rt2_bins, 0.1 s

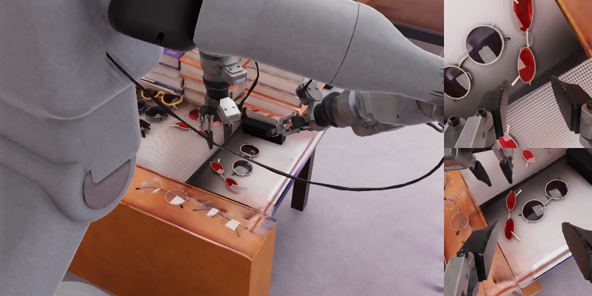R 431 -151 182, 15 70 -69, 88 -41 -23, 60. L 422 8 87, 0 0 -100, -90 44 0, 39. Camera -392 -536 864, 65 43 -63, 55 -83 1

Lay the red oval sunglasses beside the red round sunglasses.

0 128 128 128 128 128 128 102 128 128 124 128 128 128 152
